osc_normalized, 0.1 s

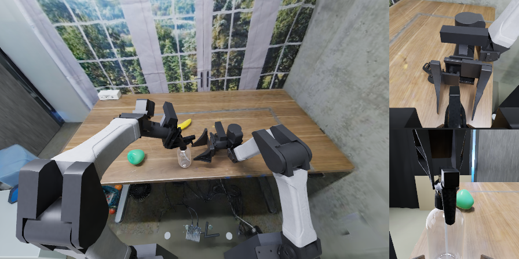R 394 23 66, -7 100 0, 100 7 -2, 74. L 383 78 162, 21 -84 -50, -97 -24 0, 27. Camera -3 49 637, 69 -5 -72, -7 -100 0

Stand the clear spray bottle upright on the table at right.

[0.014, 0.058, -0.012, -0.003, 0.020, -0.013, -1.00, -0.001, -0.004, 0.000, 0.000, 0.000, 0.000, 1.00]
